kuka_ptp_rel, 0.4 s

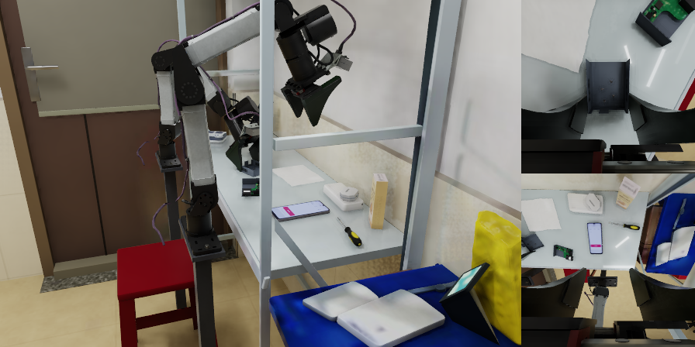R joints -12 86 110 -88 -6 -10, 271 -353 301, 46 1 -89, 0 -100 -1, 87. L joints -29 90 39 -3 27 31, 263 93 19, 24 -65 -72, -93 -36 1, 74. Camera -158 -1241 530, 31 88 -36, 94 -33 0

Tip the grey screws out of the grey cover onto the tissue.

L: PTP_REL {A1 0.76, A2 -2.62, A3 2.02, A4 -4.68, A5 1.61, A6 -0.83}
L: GRIP(33.6)
